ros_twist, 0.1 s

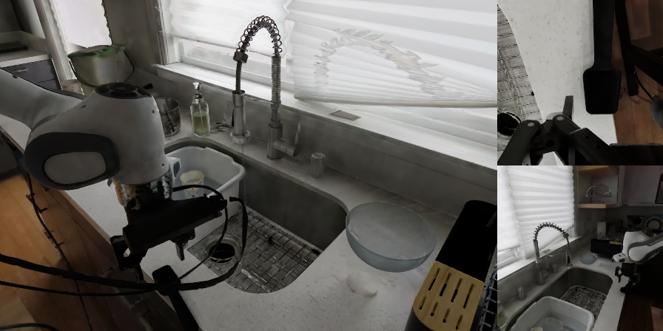R 342 -148 68, -1 0 -100, -97 24 1, 72. Camera 138 -559 549, 63 57 -52, 66 -75 -2

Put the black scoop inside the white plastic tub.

twist: {linear: {x: 0.007, y: 0.000, z: -0.085}, angular: {x: -0.02, y: 0.00, z: 0.07}}
gripper: {position: 0.072}
